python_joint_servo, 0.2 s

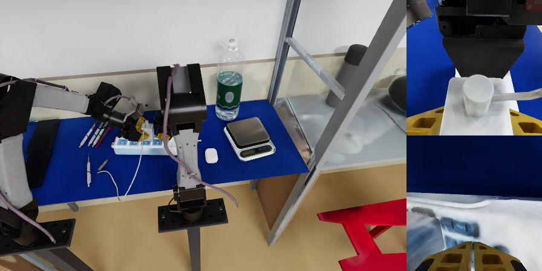R joints 2 98 62 -54 -24 12, 288 -154 59, -1 41 -91, -18 -90 -40, 0. L joints -30 115 70 -17 56 51, 302 -101 82, -18 -85 -50, -98 16 9, 36. Camera -330 -211 708, 68 -11 -73, -15 -99 0
right.servo_j([0.027, 1.714, 1.079, -0.943, -0.418, 0.205])
right.gripper.move(0.000)
left.servo_j([-0.520, 1.999, 1.221, -0.297, 0.974, 0.887])
left.gripper.move(0.036)

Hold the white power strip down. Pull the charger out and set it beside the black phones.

right.servo_j([0.027, 1.730, 1.088, -0.955, -0.357, 0.206])
left.servo_j([-0.520, 1.934, 1.233, -0.283, 1.029, 0.868])
left.gripper.move(0.000)
